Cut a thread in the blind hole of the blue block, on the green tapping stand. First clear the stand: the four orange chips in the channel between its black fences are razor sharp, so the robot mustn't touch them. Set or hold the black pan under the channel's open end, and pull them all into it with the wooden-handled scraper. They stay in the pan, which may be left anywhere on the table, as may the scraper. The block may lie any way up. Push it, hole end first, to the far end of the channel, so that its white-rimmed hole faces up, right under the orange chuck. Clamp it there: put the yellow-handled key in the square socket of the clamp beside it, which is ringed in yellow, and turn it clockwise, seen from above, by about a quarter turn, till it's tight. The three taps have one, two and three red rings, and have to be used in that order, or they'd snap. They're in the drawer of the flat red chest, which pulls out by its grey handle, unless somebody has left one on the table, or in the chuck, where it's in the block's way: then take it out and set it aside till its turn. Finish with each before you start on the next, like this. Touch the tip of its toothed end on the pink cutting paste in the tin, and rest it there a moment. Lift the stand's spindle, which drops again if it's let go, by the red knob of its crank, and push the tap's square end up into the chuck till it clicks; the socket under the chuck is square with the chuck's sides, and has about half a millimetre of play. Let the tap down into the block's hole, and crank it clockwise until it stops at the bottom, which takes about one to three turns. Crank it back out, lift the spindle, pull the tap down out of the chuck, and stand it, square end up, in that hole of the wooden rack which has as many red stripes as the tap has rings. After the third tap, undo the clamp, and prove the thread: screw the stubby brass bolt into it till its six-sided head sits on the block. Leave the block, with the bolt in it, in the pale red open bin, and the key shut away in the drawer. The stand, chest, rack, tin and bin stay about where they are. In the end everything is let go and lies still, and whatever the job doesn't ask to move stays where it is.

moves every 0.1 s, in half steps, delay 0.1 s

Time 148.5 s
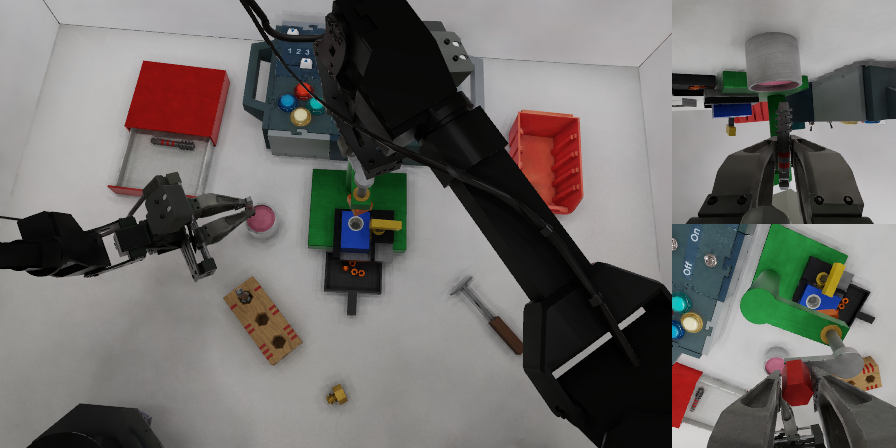C574 R512631314500600500535500406020 L477672308584536539460494591010

L512512499495504484491
L506512502497502492491
L504512504
L504514504
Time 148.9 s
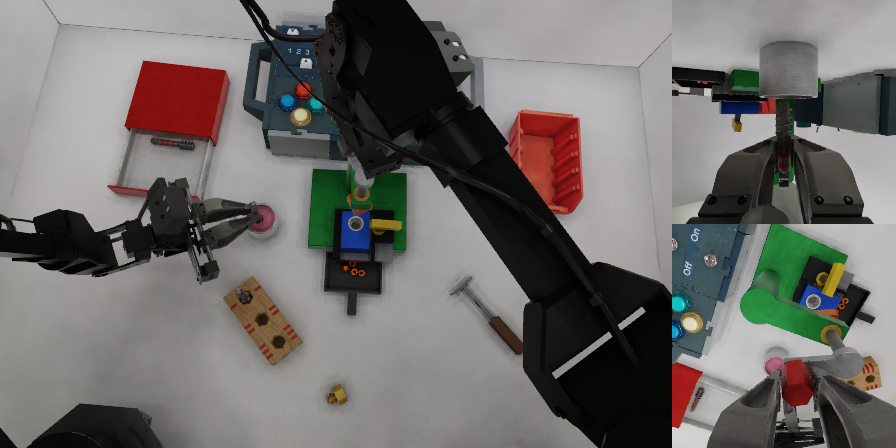C574 R512631314500600500535500406020 L479676307588531536462502592010

L502512506
L504512506
L504510506
L502504506
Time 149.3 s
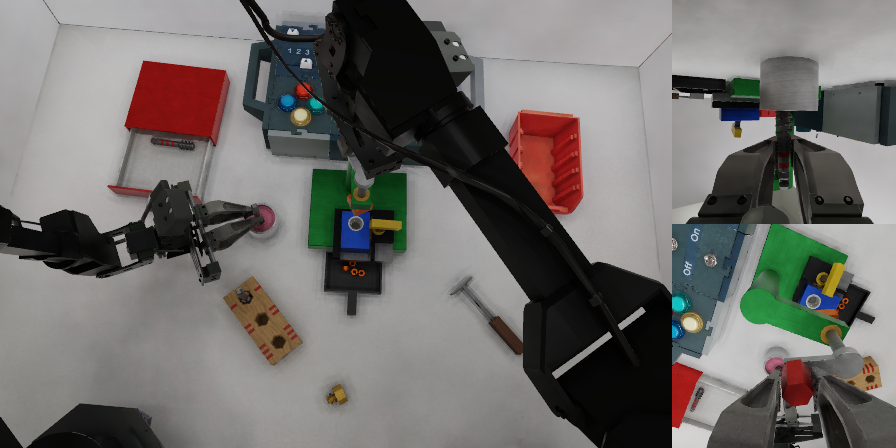C574 R512631314500600500535500406020 L479678307588531536462502592010

L502504504
L502504502
L502504504
L502504502
L500506502
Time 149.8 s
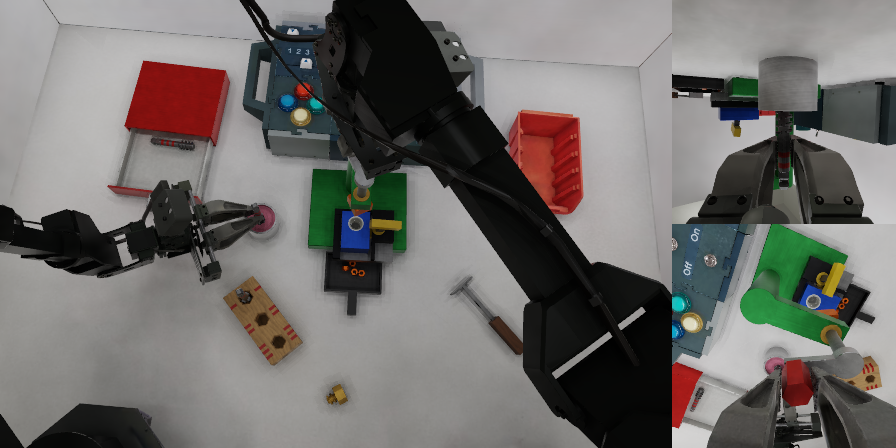C574 R512631314500600500535500406020 L479678308588530536462502592010

L502504502
L502504502
L502504502
L502504502
L502504502
L502504500
L502504502
L500504502
L500504502
L500504502
L502504502
L502504502
L502504502
L502504500
hold
L500504502
L502504502
L502504502
L502504500
L502504502
L502504502
L502504502
hold
L502504500
L502504500
L502504502
L502504502
L502504500
L502504502
R520500502 L506474500
R541500507 L510444497
R539498507 L512446497
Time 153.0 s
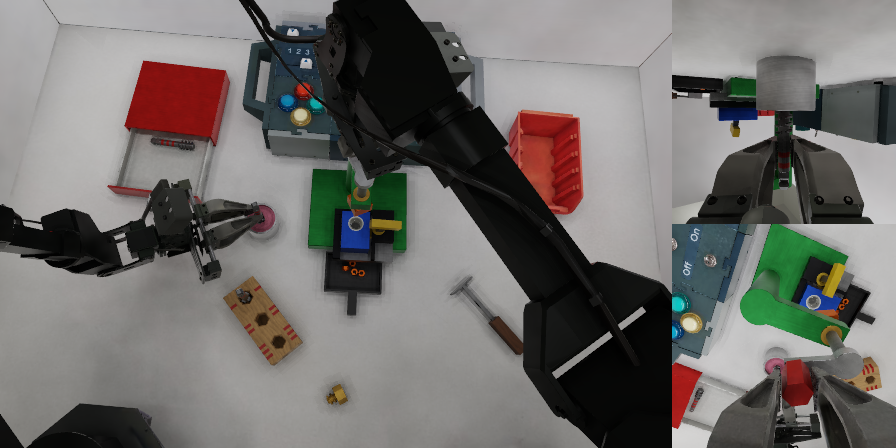C574 R513632314500600500535500406020 L479677308588530536461502592010

R546490494 L533450487
R551490486 L553454480504500498491
R548488474 L572458472
R540490469 L582464469502498498491
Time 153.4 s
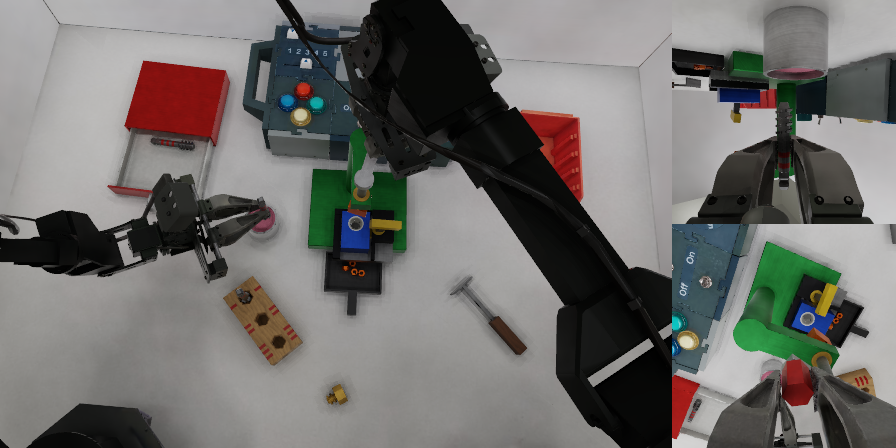C574 R521632313500600500534500406020 L485669306588530538460501592010

R531490465 L580470469
R518490476 L576484474
R509492487 L568496478504498498491
R503492494 L559502481
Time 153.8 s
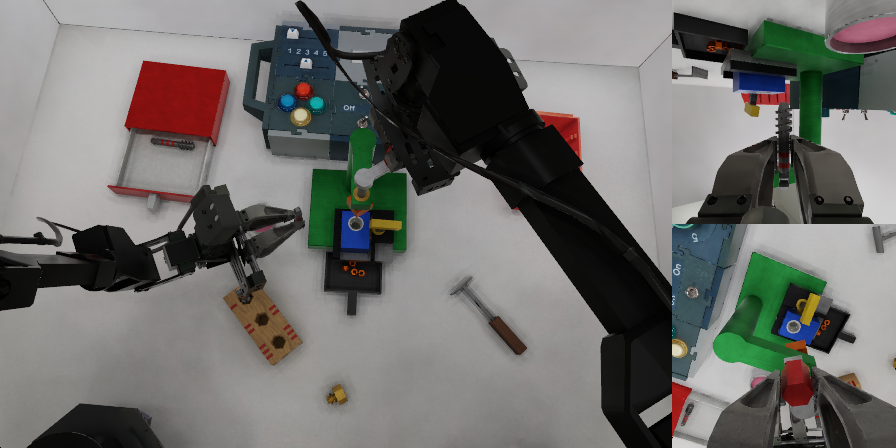C574 R525632310500600500534500406020 L497667302587530539459501591010

R503492494 L549506482
R504494496 L531508487
R503494494 L528504496
R502494496 L526502502
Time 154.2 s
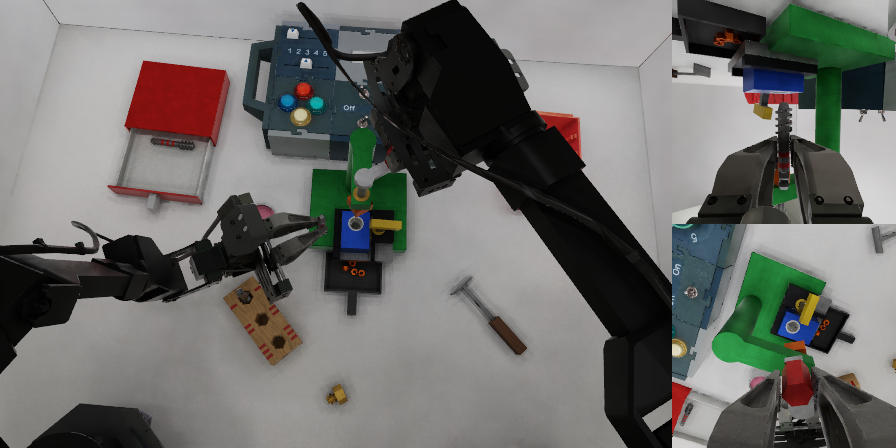C574 R525632309500600500534500406020 L504668300587530540458502591010

R502496498 L529500506
L527498508
L527498506
L523498506
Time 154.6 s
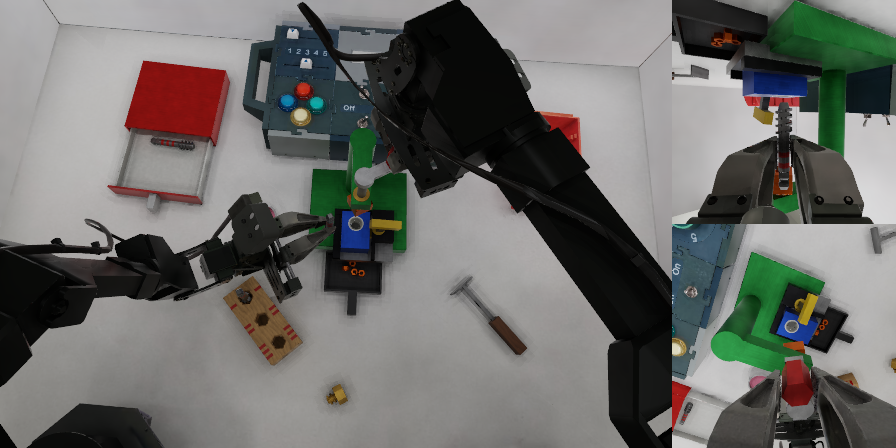C574 R525631309500600500535500406020 L507669301587530540458501591010

L524498504
L522496504
L518498503
L514494501
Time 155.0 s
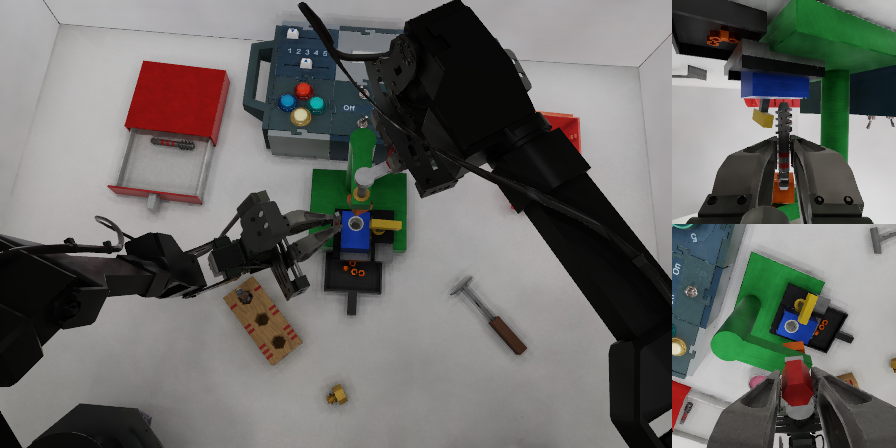C574 R525631309500600500535500406020 L509670302587530540458501591010

L510494501
L510494499
L510494499
L510492501
L508494499
L504496500
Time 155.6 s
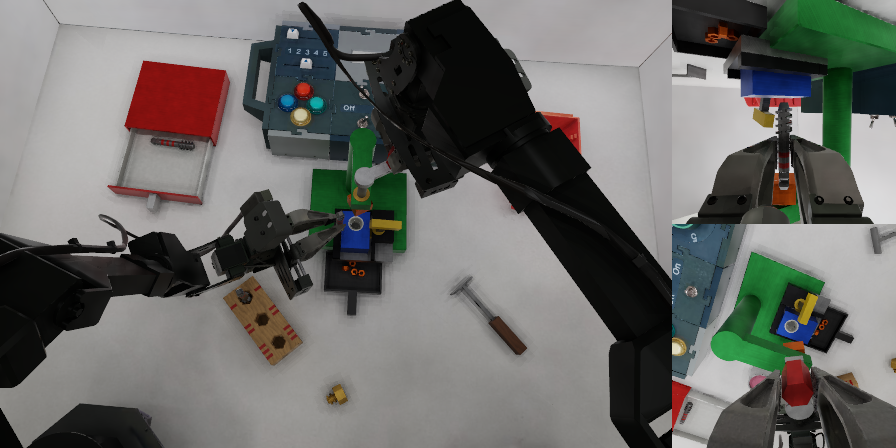C574 R525631309500600501535500406020 L510669302587530540458501591010

hold
hold
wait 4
L506504503
L512508505500500498491
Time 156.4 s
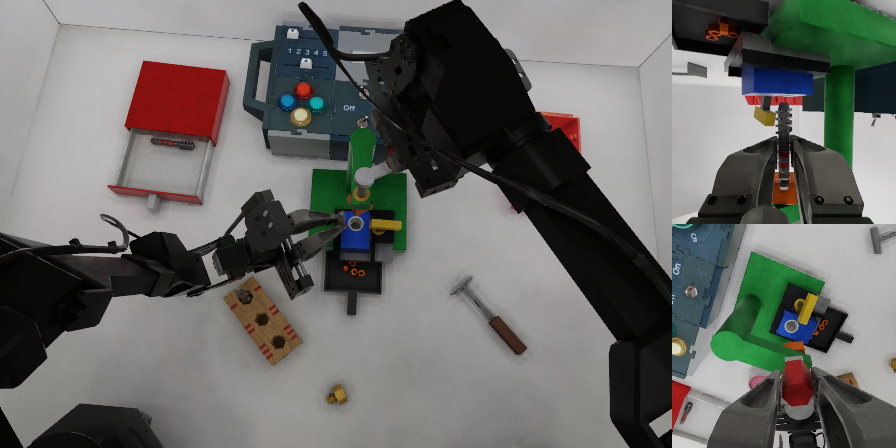C574 R525631309500600501535500406020 L511669302587529539459501591010

L519508508
L519506508
L517502509
L515502509
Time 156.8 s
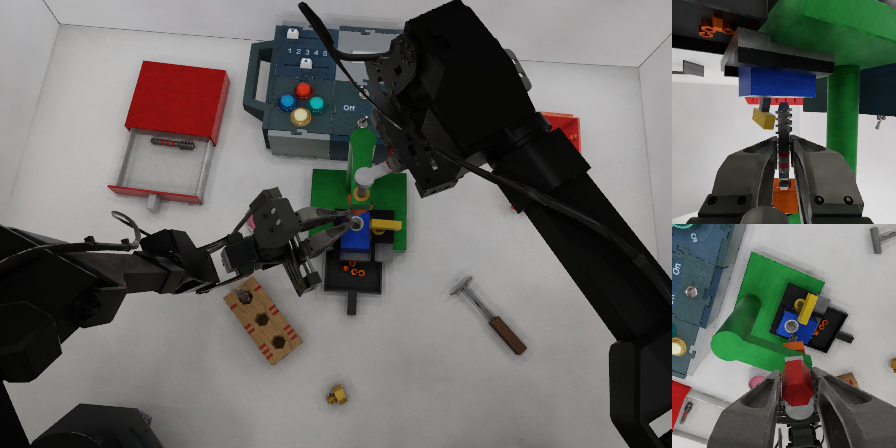C574 R525631309500600501535500406020 L514670303588528539459501591010

L515502507
L515504507
L511502507
L504504506
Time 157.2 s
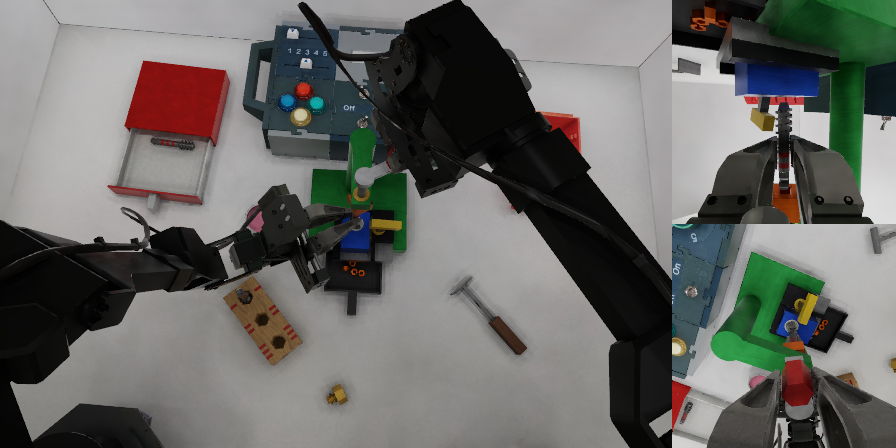C574 R525631309500600501535500406020 L517670304588528539459501591010

L502502504
L500504502
hold
hold
hold
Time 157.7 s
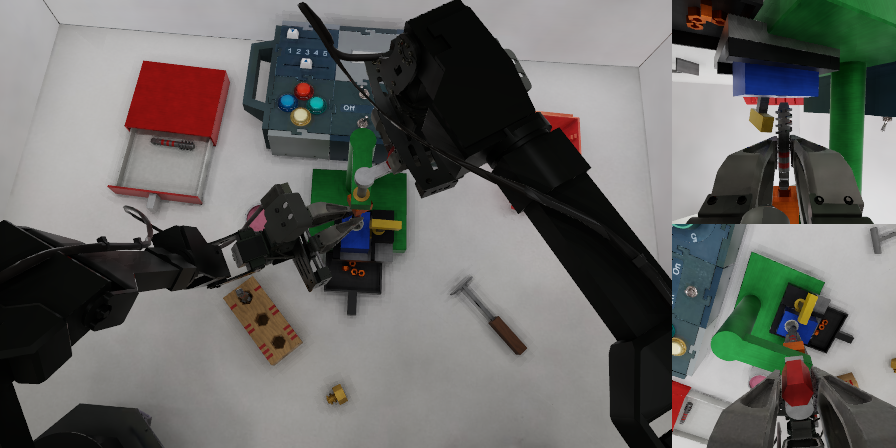C574 R525631309500600500535500406020 L517670305588528539459501591010

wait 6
R498506500
R500510500
R500516500
R500522502
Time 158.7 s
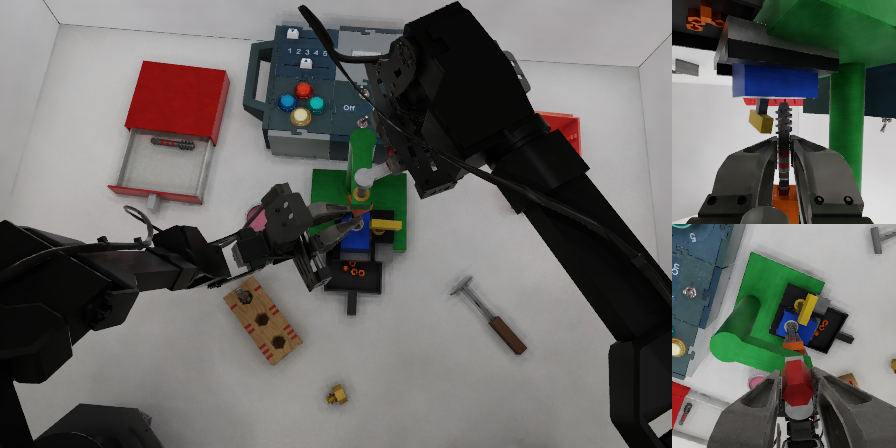C574 R525632309500600500535500406020 L517670305587528539459501591010

R500522500 L500498500
R500524500 L500496498
R498524500 L500494498
R498520502 L500490500
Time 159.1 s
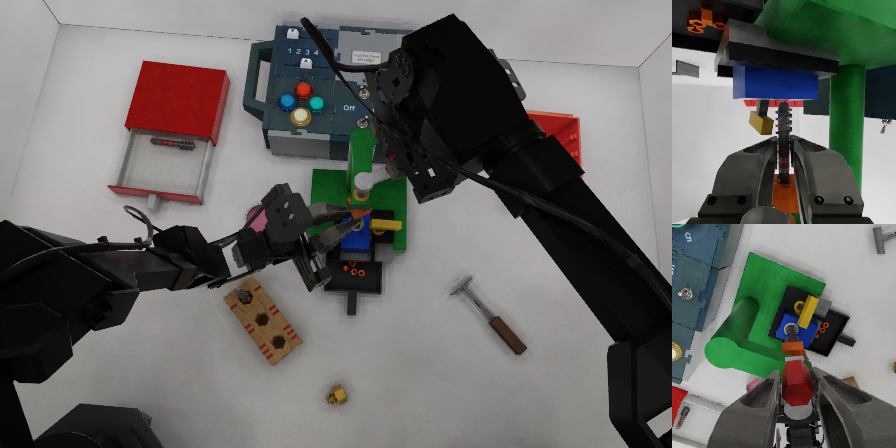C574 R525635309500600501535501406020 L517670305587529539459501591010

R497516506 L500488502
R495512510 L500490500
R498510502 L500490500
R503508494 L500490500
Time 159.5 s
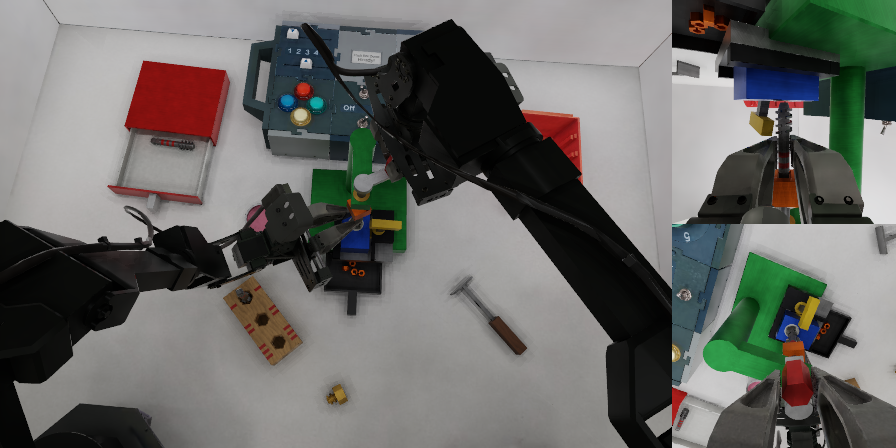C574 R525636309500600501535501406020 L517671304587529539458502591010

R502508494 L500486502
R502506498 L500490500
R498502504 L500488502
R498498504 L500490500
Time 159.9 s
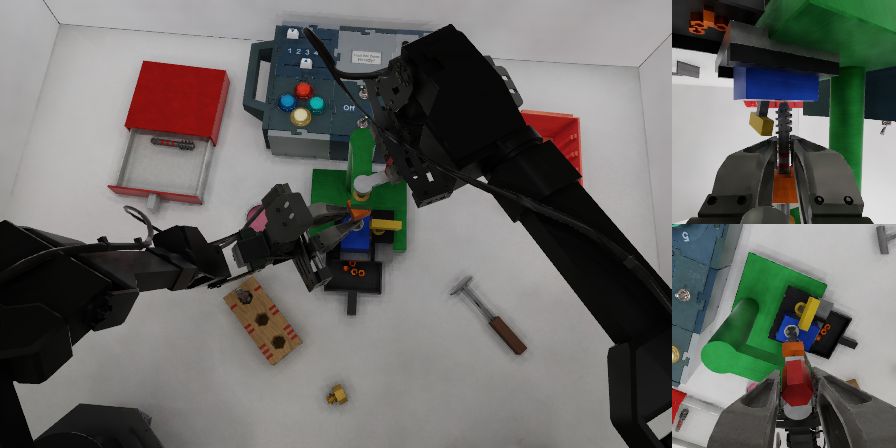C574 R525637308500600501535501406020 L517671305587529539458502591010

R498492502 L500490500
R498488504 L500492502
R498490502 L500496500
R500492504
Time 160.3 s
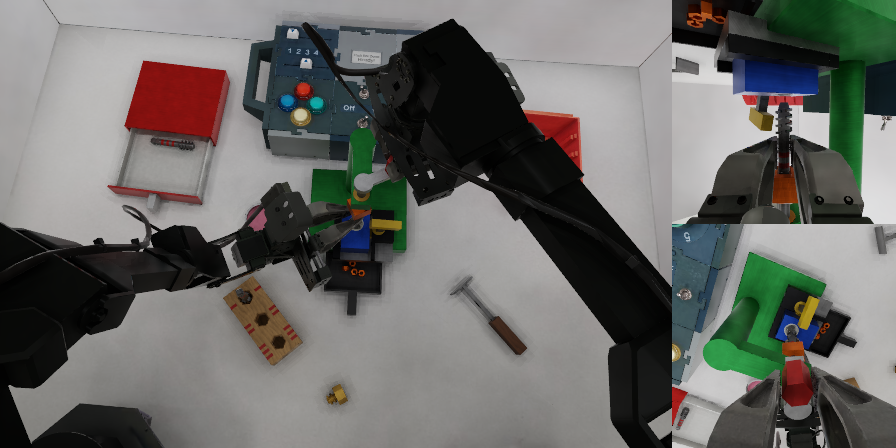C574 R525635309500600501535501406020 L517669305587528539459501591010

R500496504
R498498504 L500506500
R498498504
L500504500
L500504500
L500506500
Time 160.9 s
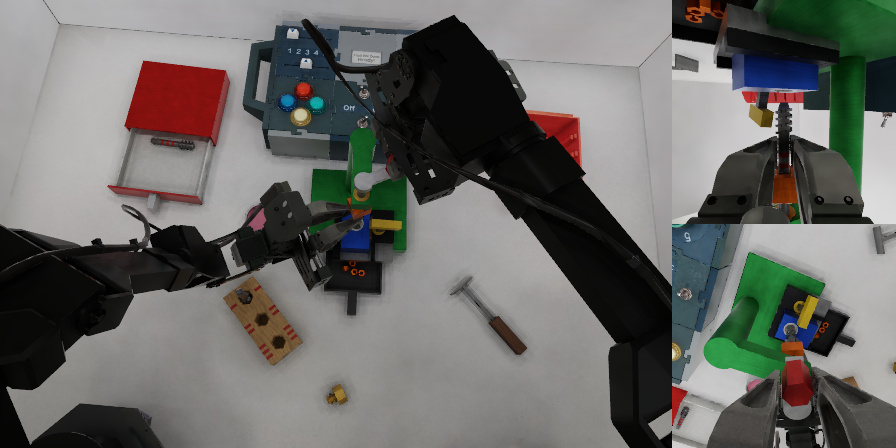C574 R525635308500600500535501406020 L517668305588528539459501591010

L500508500
L500506500
L500508500
L500508498
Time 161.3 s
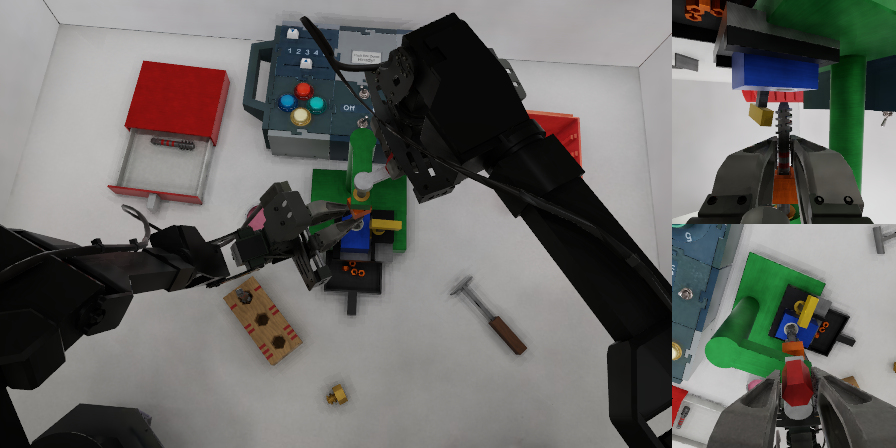C574 R525634309500600500535500406020 L517668305588527539459501591010

L500506500
L500506500
L500506500
L500504500
hold
L500506500500500502518
L500506500500500500518
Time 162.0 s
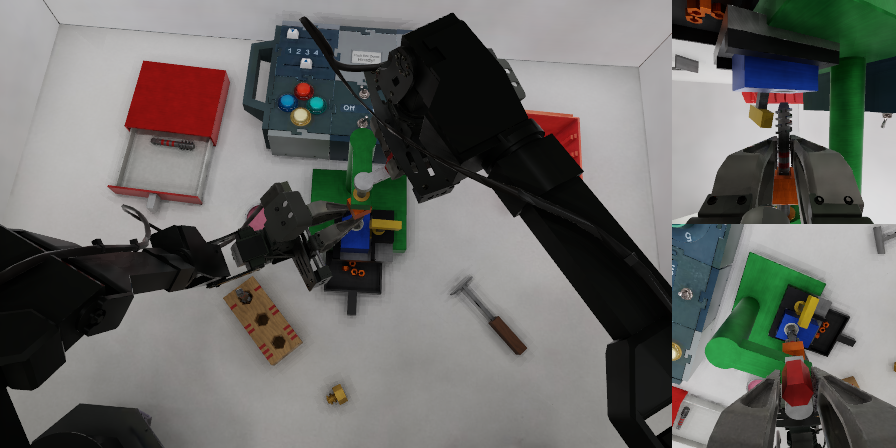C574 R525635309500600500535500406020 L517669305587528540458501591011

L500506500500500500514
L502504498
L473502486
L446500474
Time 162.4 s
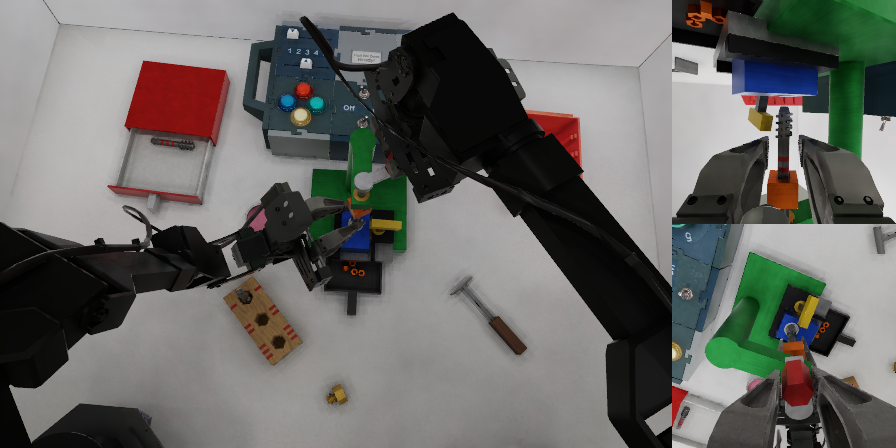C574 R525635309500600500535500406020 L517669304587529540458502591025

L450502478
L444496482
L448490478
L446492476
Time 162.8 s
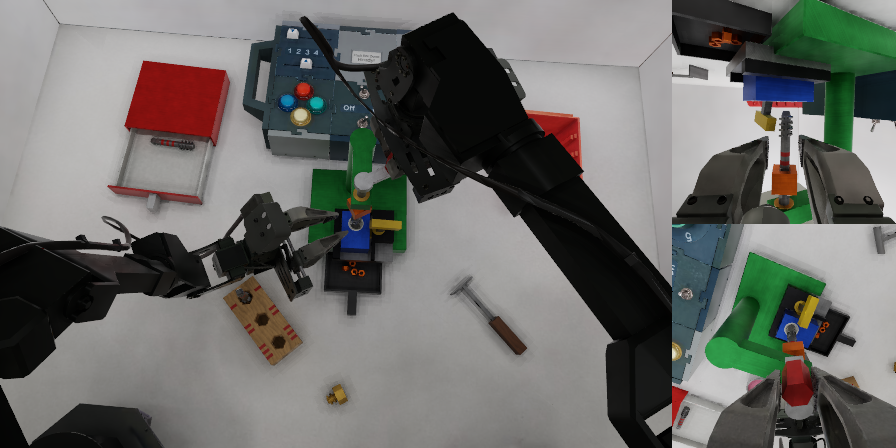C574 R525635309500600500535500406020 L509671301587529539459502591025

R500510500 L461492487
R500522500 L479492494
R502522500 L492492495
R502526498 L492492497
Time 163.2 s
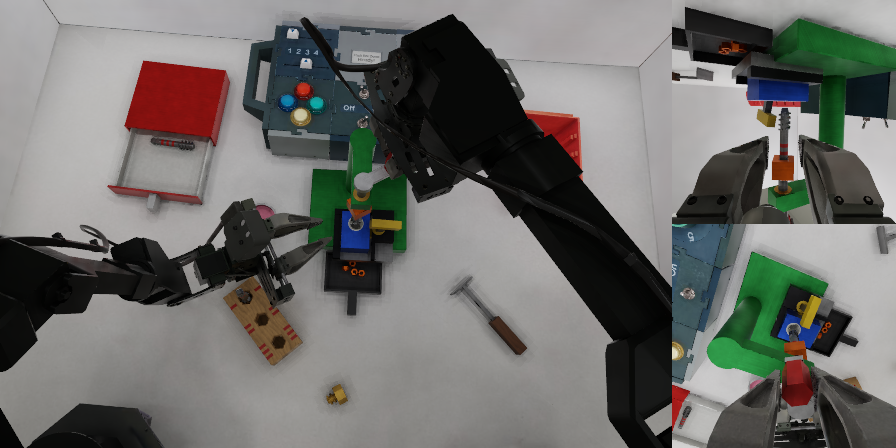C574 R525635309499600501535501406020 L504670299587529539458502591025

R502528496 L492492497
R502530496 L494494495
R502532494 L494494498
R503530494 L496498500
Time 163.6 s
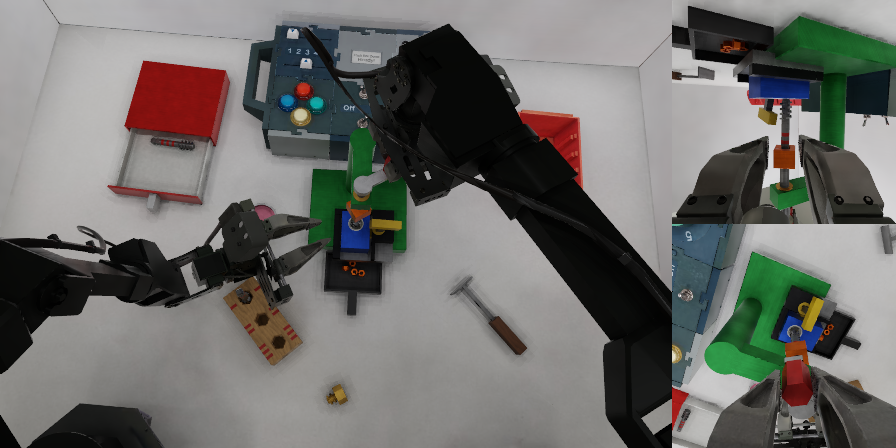C574 R525638309499600502535502406020 L504670298588528539459502591025

R502530494
R502526496
R502524496
R503524494
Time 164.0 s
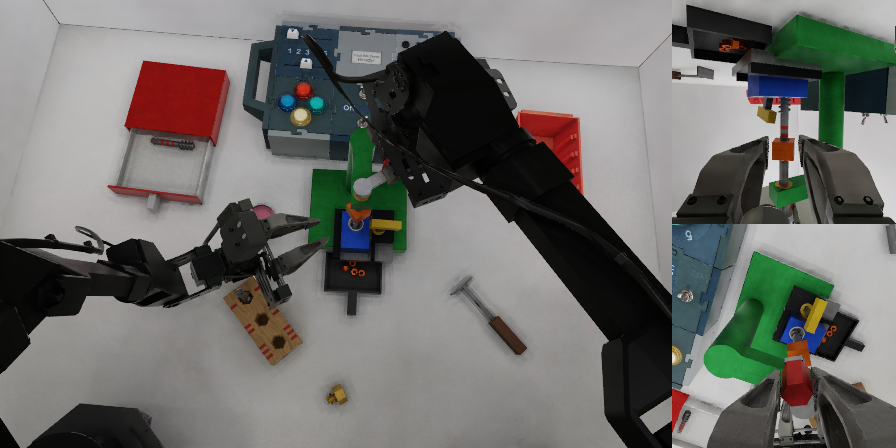C574 R525639310499600503535503406020 L504669298588528539459501591025

R505522492494500497490
R503524492494502497490
R503522492494502497490
R505522492494502497490
R505522492494500497490
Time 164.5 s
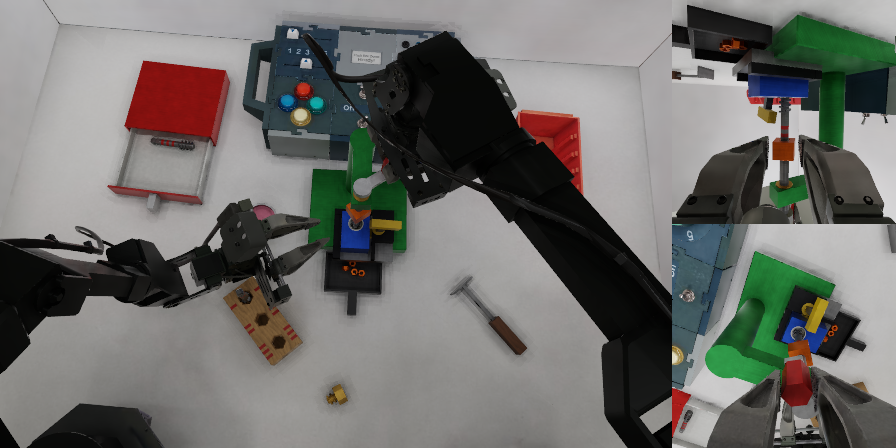C574 R525639310499600503534503406020 L504669298588528539459501591025

R503522492494500497490
R493516464494500497490
R483510437494500497490
R483508443
R462512431494496498490
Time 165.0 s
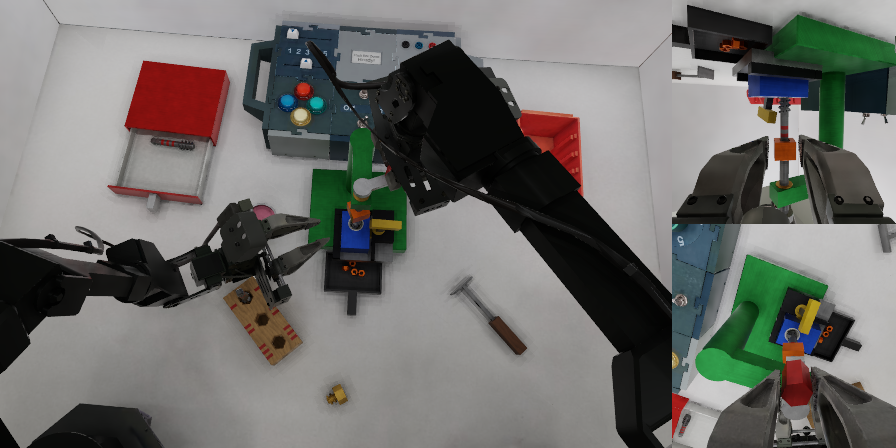C574 R526639306501600502531502405020 L504669298588528539459501591025

R447512416496494500490
R443510420496492502490
R425512420494490502490
R409512423494490504490
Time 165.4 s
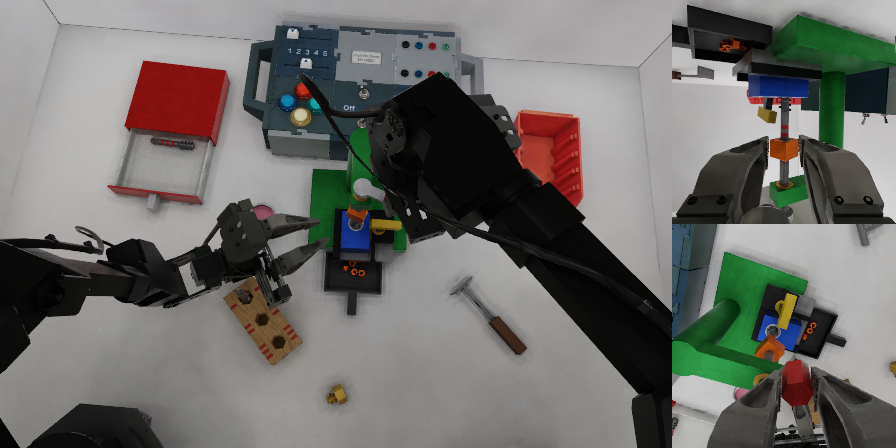C574 R525640299502600502530501404020 L504669298588528539459501591025

R405512440496490504490
R417512463498492504490
R439512491494494500490
R442510507494492500490
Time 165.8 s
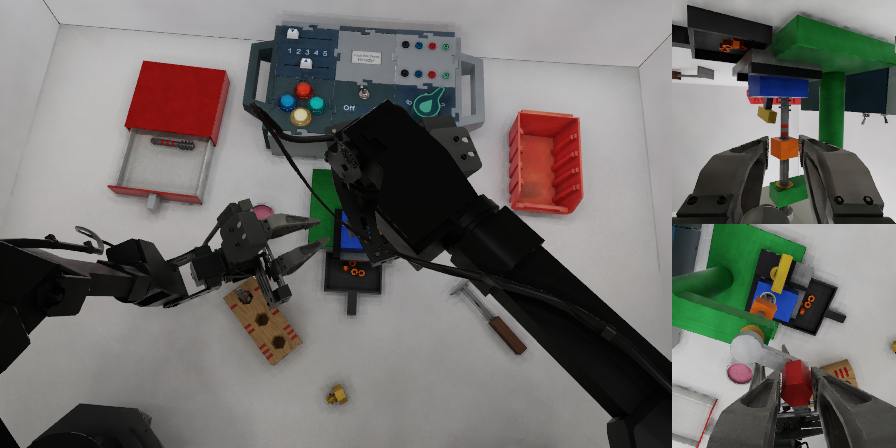C574 R514640295501600503531503405020 L504669298588528539459501591026

R463510533494494500490
R482510554494496500490
R491510541
R516510549
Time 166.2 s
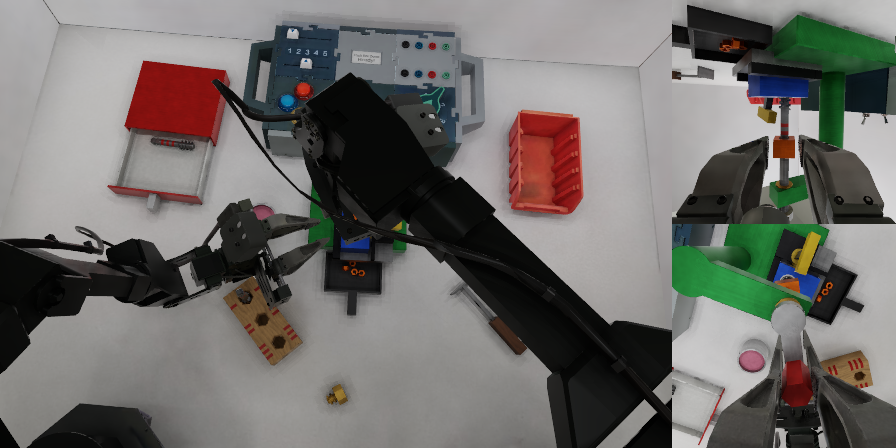C574 R507640301500600502535502406020 L504669298588528539459501591026

R533510563
R539510563
R558508568
R572508568496506496490
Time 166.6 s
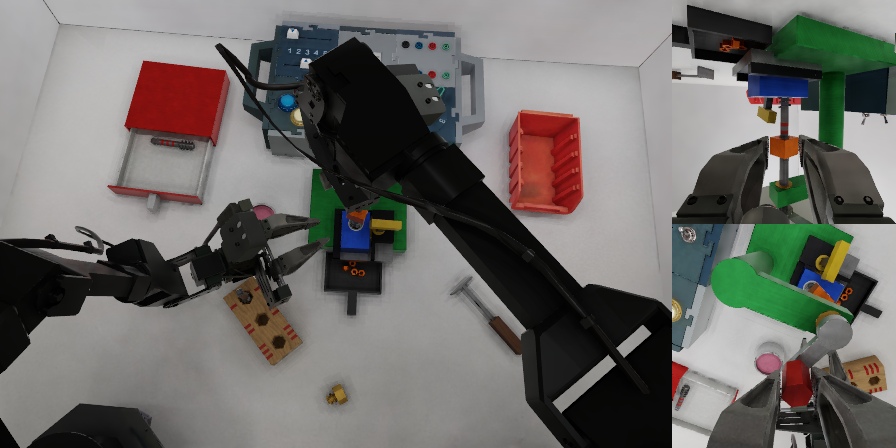C574 R508640310498600502536502407020 L504669298588528539459501591026

R560510549496504496490
R543508533
R549508536
R560510525504506502490
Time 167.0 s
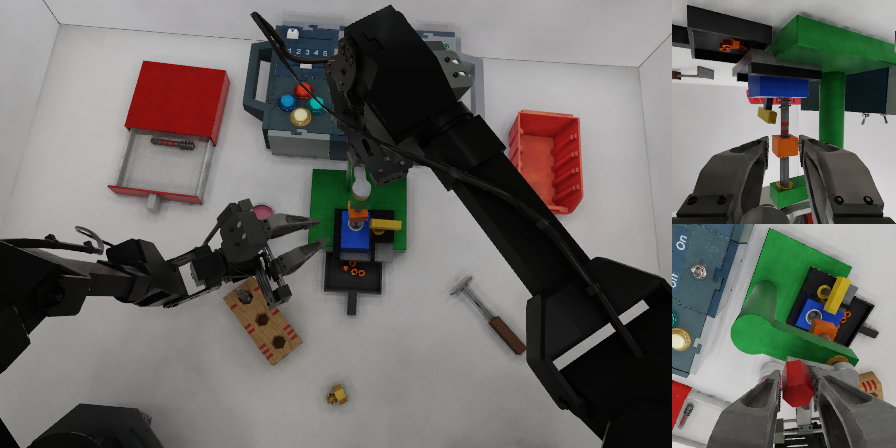C574 R515641315501600498538498408020 L504669298588528539459501591026

R569510514504508502490
R565508491504510500490
R554510468504508500490
R532510445502508498490
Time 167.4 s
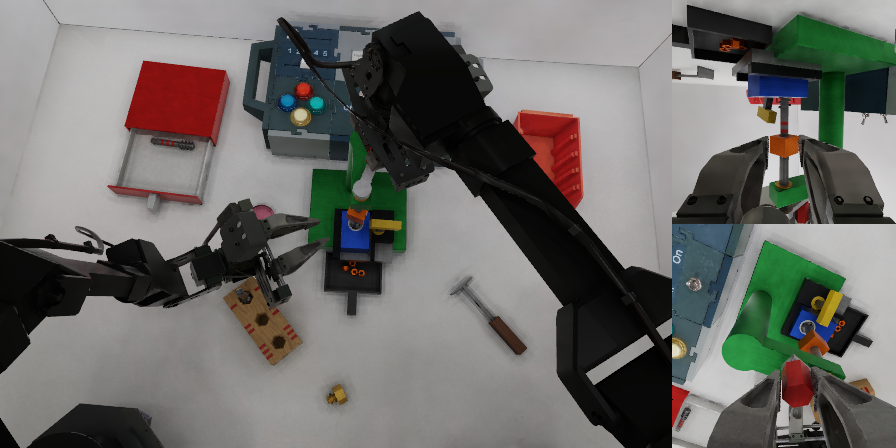C574 R521641313499600500537500407020 L504669298588528539459501591026

R506510427
R490510433
R470512424
R449510416496494500490
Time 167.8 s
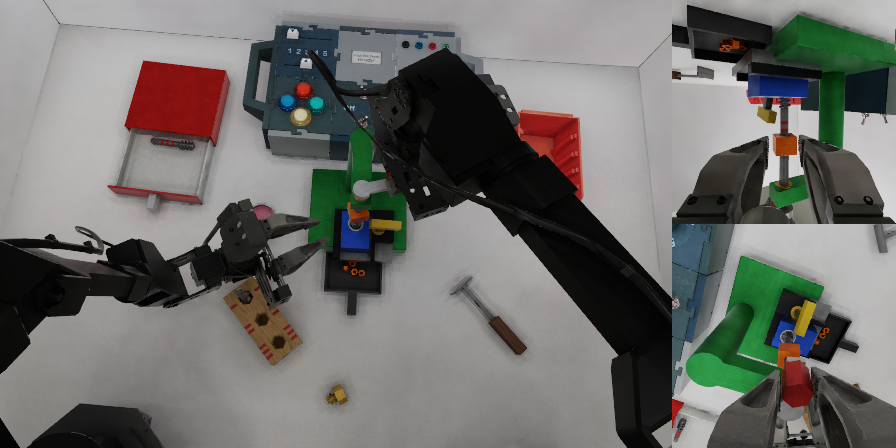C574 R526641306501600502531501405020 L504669298588528539459501591026

R443510420496492500490
R425510422496490502490
R411510421496490504490
R405510440498490504490
